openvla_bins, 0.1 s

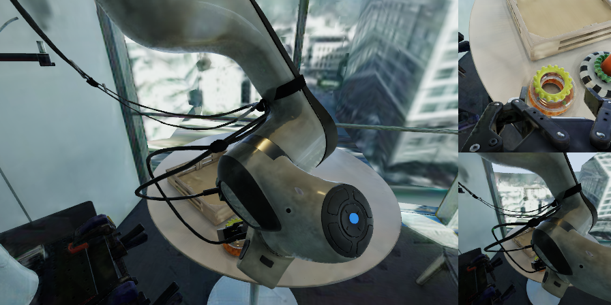R 33 180 523, -25 33 91, 94 -16 31, 81. Camera 489, 0 -88 -47

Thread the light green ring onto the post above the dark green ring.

128 128 128 128 128 128 235
